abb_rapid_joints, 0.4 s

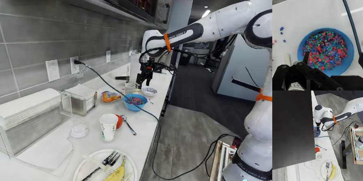R joints -31 13 28 -106 -6 118 -1, 608 -53 174, -1 0 -100, 0 100 0, 89. Camera 198 637 500, 51 -76 -40, -80 -60 11
MoveAbsJ [-31.3,12.7,28.2,-106.3,-6.5,118.0,-1.5], vmax, fine, tool0;
g_MoveTo 88.6;

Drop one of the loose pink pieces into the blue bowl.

MoveAbsJ [-31.2,12.9,28.1,-105.9,-6.6,117.8,-1.3], vmax, fine, tool0;
